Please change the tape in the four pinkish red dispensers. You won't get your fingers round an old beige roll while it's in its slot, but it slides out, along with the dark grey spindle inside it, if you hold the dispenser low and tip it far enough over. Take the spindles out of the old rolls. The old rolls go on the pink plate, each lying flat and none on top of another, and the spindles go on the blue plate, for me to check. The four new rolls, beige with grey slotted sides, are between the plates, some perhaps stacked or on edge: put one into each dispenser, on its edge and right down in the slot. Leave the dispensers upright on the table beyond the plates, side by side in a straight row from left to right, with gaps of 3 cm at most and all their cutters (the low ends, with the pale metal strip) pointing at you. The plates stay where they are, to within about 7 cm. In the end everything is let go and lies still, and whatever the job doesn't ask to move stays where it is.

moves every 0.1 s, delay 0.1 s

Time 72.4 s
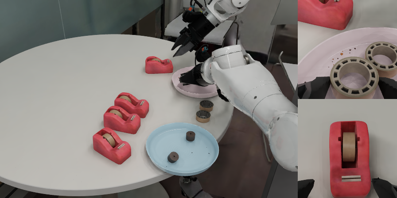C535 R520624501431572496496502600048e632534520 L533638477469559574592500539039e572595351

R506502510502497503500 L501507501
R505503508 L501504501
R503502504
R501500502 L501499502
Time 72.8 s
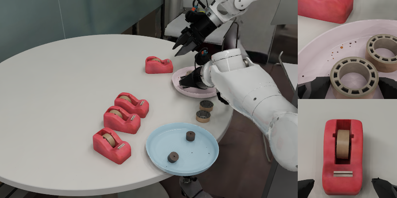C535 R522625503429570495493500600048e633533520 L533640477469559574592500539039e572595351

R501500502
R501500502
R501500502
hold
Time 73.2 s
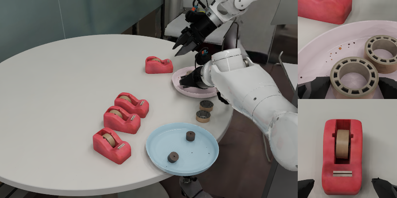C535 R522625503429570495493500600048e633533520 L533640478469559574592500539039e572595351

hold
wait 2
R500500501500500500524 L499500500500500501514
R500500501500500500524 L499500500500500501509
R500500500500500500513 L500500499500499500507
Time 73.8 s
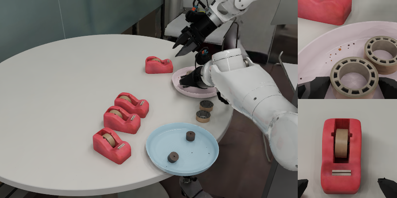C535 R522625503429570496494500600070e633533520 L533640478469559574592500539048e572595351

hold
hold
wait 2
L502487495
L504473491
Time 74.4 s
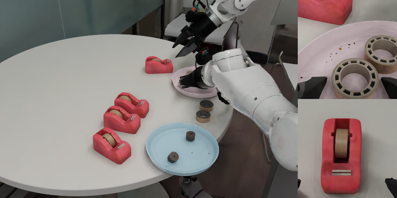C535 R522625503429570496494500600071e633533520 L534639477468559574592500539048e572595350

L500467486
L496468482
L495479485
L489487484500499499500
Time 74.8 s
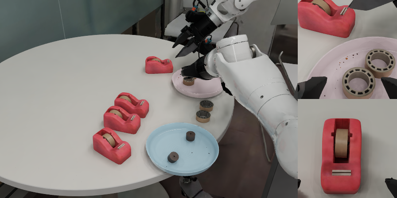C535 R522625503429570496494500600071e633533520 L533626471468559574592500540048e572594344

L482492477
L476490474499499499500
L477490475498499499500
L476489476498498498500
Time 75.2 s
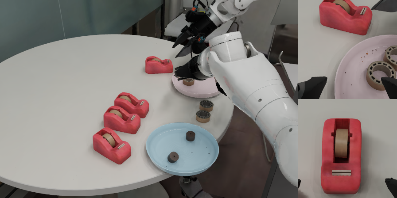C535 R522625503429570496494500600071e633533520 L526623461469561573591498541048e570592338

L477490475498498498500
L476489475497498498500e485491484
L477489474497497497500e483490486
L475488474496497498500
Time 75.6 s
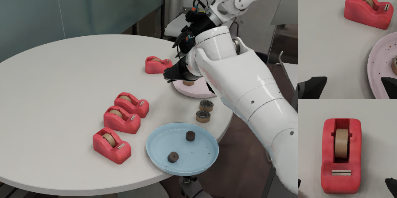C535 R522625503429570496494500600071e633533520 L517620451470566569590495544048e565589333

L476490475496497497500
L476488476496496496500
L476489474495495495500
R499504500 L474489474494495496500
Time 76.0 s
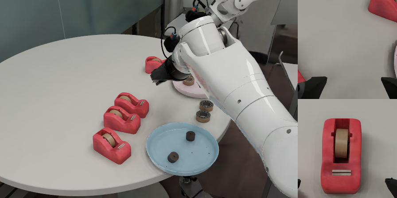C535 R522625503429570496494500600071e633534520 L508616441472572563587491549048e557583327

R497508499 L476490475493496496500
R497511498 L476491474492495496500e466465485
R497511499 L475491473492494496500
R497511499 L475491474492493495500
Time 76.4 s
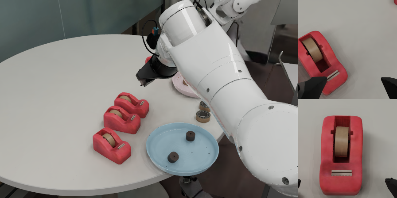C535 R521628503429570496494500600071e631536520 L499612430474580553582490556048e543570321

R497510498 L475491474492492494500e474466493
R496511498 L474490473491492495500e475464495
R495512499 L474491472490492495500
R494513499 L475491473489491494500
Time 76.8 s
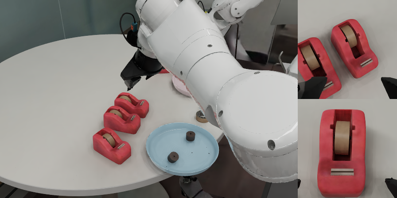C535 R519633503429570496494500600071e628539520 L491608420477589540574489567048e534558320

R494513499 L474491473489490494500e480468504
R494511499 L475490475490491495500
R495509500 L479492477491492496500
R496507500 L484494483492493497500
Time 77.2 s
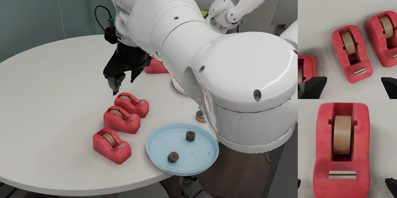C535 R516637503429570496494500600071e626542520 L482605410481595524564493577048e527547322

R498504499 L491497491496496499500e491478502
R498503498 L492497493497497499500e492476501
R497504498 L491498488495496498500
R498504499 L490497490496496499500
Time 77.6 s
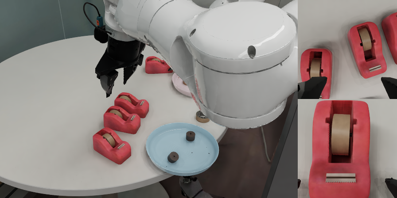C535 R516638503429571496494500600071e624543520 L479604407483597518560496580048e524540323

R499503499 L493498493497497499500
R498503498 L494498494497497499500e495481503
R498503498 L494498494497497499500e494478503
R499503499 L494498492497497499500
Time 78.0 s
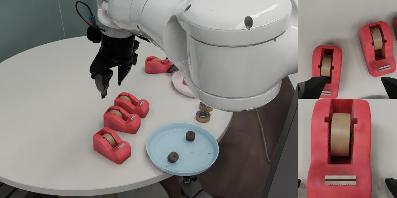C535 R515639503429571496494500600071e623544520 L477603404484598512556499583048e522535325

R499503498 L495498494497498498500
R499502497 L496499496
R499501498 L497499498e499493500
Le500494499
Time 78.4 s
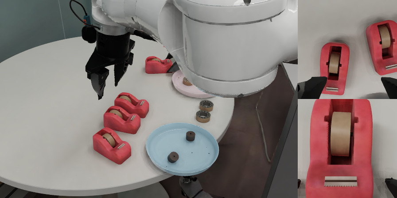C535 R514640503429571496494500600071e623545520 L476602403486599510555500584048e521532326

L498500499
hold
hold
hold
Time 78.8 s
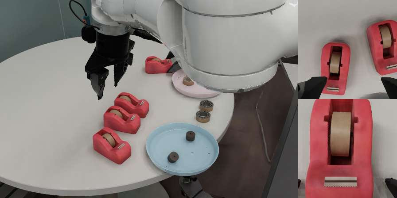C535 R514640503429571496494500600071e623545520 L475602402486599509555500584048e521531326

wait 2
R500500500500501500460
R500500500500501500460
R500500500499500500460
R500500499499500500460
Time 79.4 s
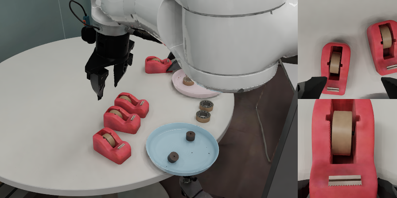C535 R514640502429571495494500600049e623545520 L475602402486599509554500584048e521531326

R500500501500500500460
R500500501500500500460
R500484498
R500468495500498500490
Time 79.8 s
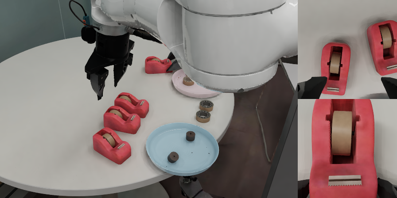C535 R515639502430572495494501600049e623544520 L475602402486599509554500584048e521531326

R495469481501492504490
R494482469502487505490
R498493462501485504490
R497494463501485504490
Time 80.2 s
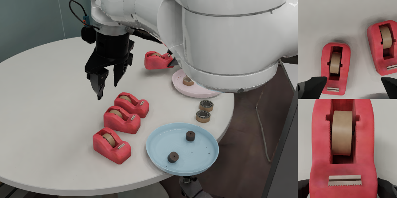C535 R514631492428568486479497598049e625541520 L475602402486599509554500584048e521531326

R496495463501486505490
R496494463501486506490
R497495462501486505490
R497495463501486505490
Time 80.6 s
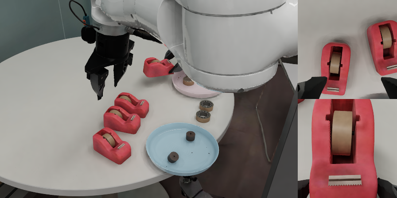C535 R513629477428564473460493591049e623544520 L475602402486599509554500584048e521531326

R496494462501486507490
R497494463501486507490e495513497
R498495463501486506490e495514496
R497495464501487507490
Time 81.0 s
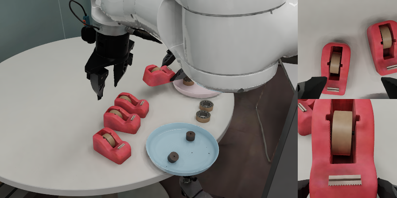C535 R512627462429558460443486581049e620548519 L475602402486599509554500584048e521531326

R497495464500488508490
R498496465500488508490
R499497465501487508490
R498497465501487508490
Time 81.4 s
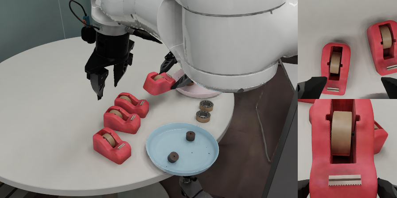C535 R511626447431550447431477569049e616553517 L475602402486599509554500584048e521531326

R497496465501488508490
R497496465501489509490
R498495465501489509490
R497496466501489509490
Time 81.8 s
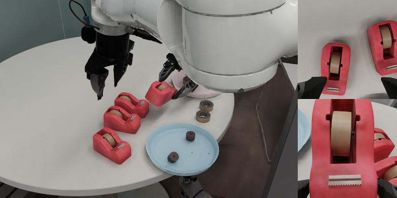C535 R510624432435543437424467555049e610558514 L475602402486599509554500584048e521531326

R496495466500489510490e489518489
R497496465500489510490e489519487
R498496466500490510490
R498496466500490511490
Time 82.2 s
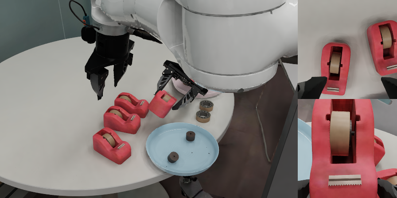C535 R509622417441533427422454543049e605564510 L475602402486599509554500584048e521531326

R498498480500494506490
R497498484500495505490
R497497481500494508490
R499497478499494507490
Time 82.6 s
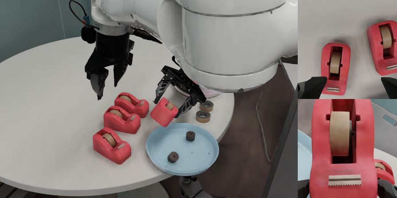C535 R508621408445527421424446535049e600568506 L475602402486599509554500584048e521531326

R499499489500497503490
R498498491500498503490
R498498489500497504490
R499498489500497504490
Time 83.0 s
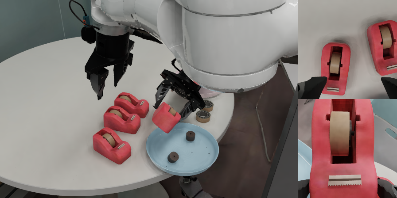C535 R508621402447524419425442531049e597570504 L475602402486599509554500584048e521531326

R498498493500498503490
R498498493500498503490
R498498492500498503490
R499498492499498503490
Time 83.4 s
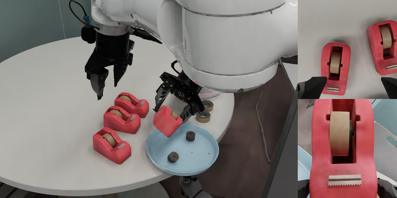C535 R508621399449522417426439529049e595571502 L475602402486599509554500584048e521531326

R499498493499498503490
R499499497512494521490
R499499499524490540490
R499498500526489544490e500501499
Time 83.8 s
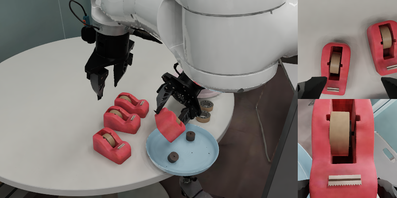C535 R508620397449521416448415510049e594572501 L475602402486599509554500584048e521531326

R500499500526489544490e501501499
R498498500525489544490
R499498500526489544490
R498498501526489545490
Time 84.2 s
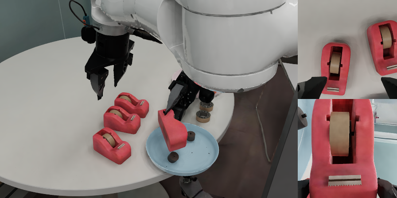C535 R507620398449521416514406468049e592570501 L475602402486599509554500584048e521531326

R501498499526488545490
R500499500527489545490e497496502
R500499500527489545490e498497501
R499498500514495524490
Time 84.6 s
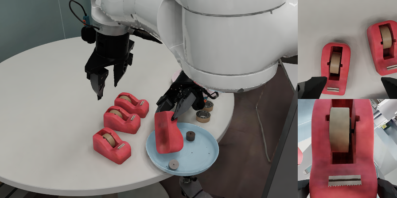C535 R508620397450521416568449447049e590568502 L475602402486599509554500584048e521531326

R499498501502499505490
R499498501
R498500502
R498500501
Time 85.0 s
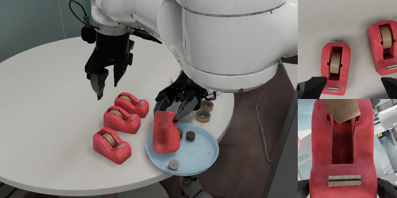C535 R508620397450520416575461446049e590568502 L475602402486599509554500584048e521531326

hold
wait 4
R498491500497502495490
R496483500495503490490
R497471500495502492490
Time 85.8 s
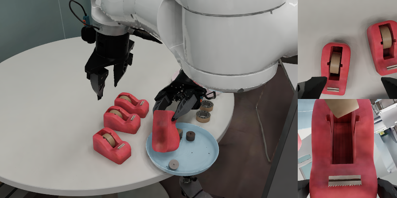C535 R507617397450521416570454446049e590567503 L475602402486599509554500584048e521530326

R498464500497501496490 Le500491499
R500477500487505479490 Le500489499
R501492500476509460490 L499499498
R503502500473511455490
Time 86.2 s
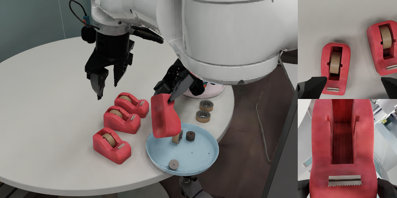C535 R506608397450521416545423454049e592566505 L475602402486599509554500584048e521529326

R501501501473511455490e515517494
R501501500473511455490e515517493
R500500500473512455490 Le500489499
R502500499473510455490 Le500488499
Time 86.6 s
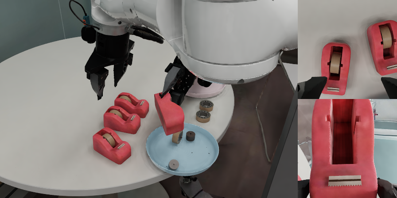C535 R505609398449521417476403490049e597571503 L476602403486599510554499584048e521528326

R503499498473510455490 L499500498
R501500499473511455490
R502500499473511455490e513514490
R502499498473511456490e514516489
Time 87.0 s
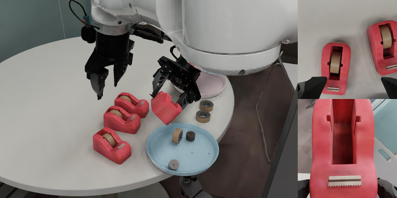C535 R506609398450522416422446532049e600575500 L475602402486599509554500584048e521526326

R502498498472511456490 Le500489500
R502498498472511456490 L496500488500499500500e504489493
R501499499473511455490 L491500475
R500501509487512472490 L490500470500496500500
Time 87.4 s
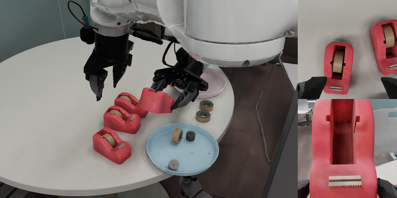C535 R506609398450522416420524555049e606579497 L474602397485599509554501584048e522524324

R498503520502513489490e520502502 L491500472501495500500
R499505525507514492490e521500504 L491500472501494500500
R499504525507514492490 L491500472501493500500
R499503524507513493490 L491500472500491500500e508492488
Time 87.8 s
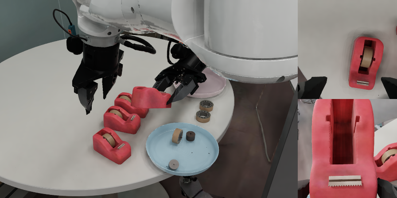C535 R504612408438536430437530572049e612580497 L470602386484598508547500588048e526523317

R498504524507514493490 L491501471500490499500e508491489
R499505524507515493490 L494500483500494499500
R499504524506514493490 L498500494
R498504524506514494490
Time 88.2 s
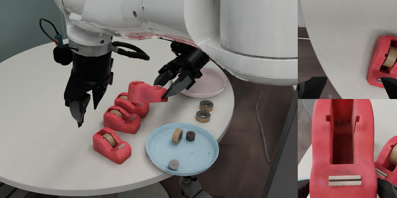C535 R503615419430551450458528586049e616581496 L467602378484599506539500592048e528522314

R497503524506515495490
R499504522506515494490
R498504523506515495490e505514481 Le500491501
R497504523506516496490e503514479 Le500490501
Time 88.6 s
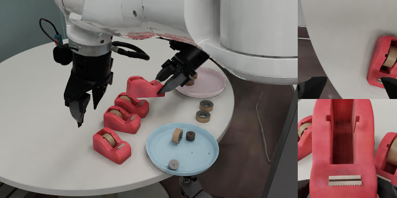C535 R502617430426561472481521596049e617585491 L467602378484599507539500592048e528521314

R498505524506516495490
R498506523506515495490
R497507524506516496490
R499513523506515496490
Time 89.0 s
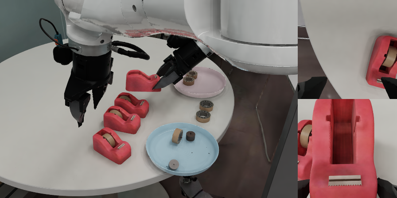C535 R501619440426567494503513599049e617589484 L467602378484599506539500592048e528520314

R499514519505513497490
R499513516504511498490e494502494 Le500490502
R500510512503508499490e494500499 Le500490502
R499508510503506499490
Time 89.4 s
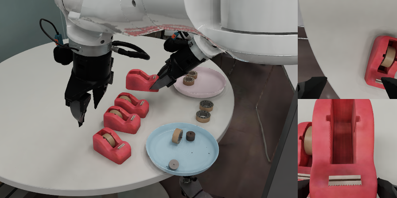C535 R500625448430570512522505597049e615592478 L467602378484599506539500592048e527518315

R499507508502505499490
R499505505502504499490
R500505506502504499490
R499504505502504500490
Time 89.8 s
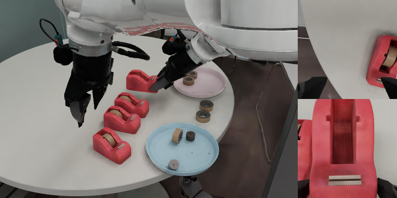C535 R500627451432571519529502596049e614593476 L467602378484599506539500592048e527517315

R499505506502504500490 Le500490502
R500504505501503499490 Le500489502
R500502503
hold
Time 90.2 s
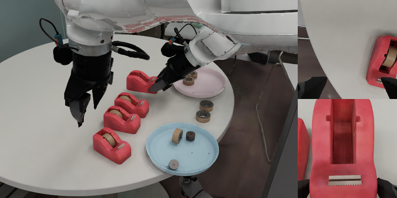C535 R500629453433571523532500595049e613593475 L467602378484599507539500592048e527515316

hold
hold
hold
hold
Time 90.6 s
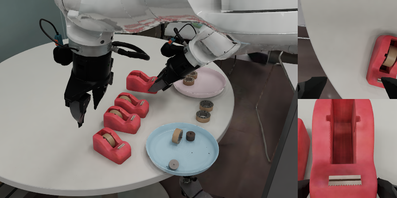C535 R500629453433571523532500595049e613593475 L467602378484599506539500592048e527515316

hold
hold
hold
L511504505500500500508
L523508510500500500508
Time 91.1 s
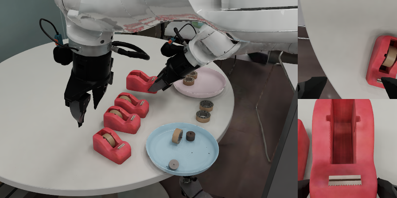C535 R500629453433571523533500595049e613593475 L468602379484598507538500592051e527515315

L530511511
L530510511
L531510511
L531511510
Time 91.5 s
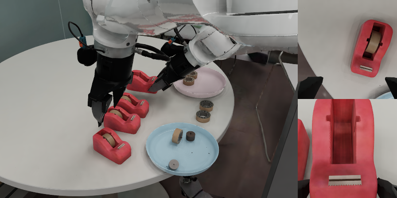C535 R500629453433571523533500595049e613593475 L480606385483598507539500592055e528515314

L531512510
L531512510
R498503501 L531511511
R497507501 L531511511
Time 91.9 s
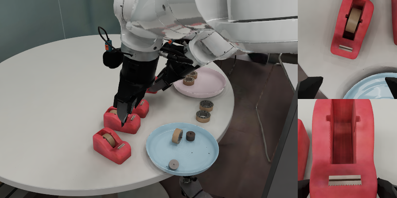C535 R500629453433571523533500594049e613593475 L491610389483598507538500592055e528516315

R496509501500501500490 L531511511
R496510501 L531511511
R496509500 L532511511
R496509501500501500490 L532511510e496511505
